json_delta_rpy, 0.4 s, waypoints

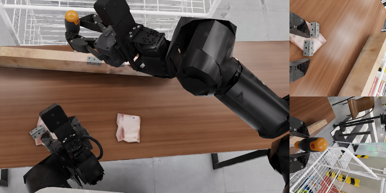R 536 44 295, 53 64 -55, 77 -63 1, 32. L 358 106 75, 51 33 -79, 54 -84 0, 49. Camera 154 3 976, 30 -15 -94, -7 -99 14

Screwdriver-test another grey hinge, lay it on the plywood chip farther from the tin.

{"right": {"position": {"x": -4.9, "y": -43.5, "z": -0.5}, "rotation": {"roll": -0.5, "pitch": 0.6, "yaw": -0.1}, "grip": 0.16}, "left": {"position": {"x": 4.9, "y": -10.1, "z": 25.4}, "rotation": {"roll": 0.3, "pitch": -1.4, "yaw": -2.6}, "grip": 0.51}}
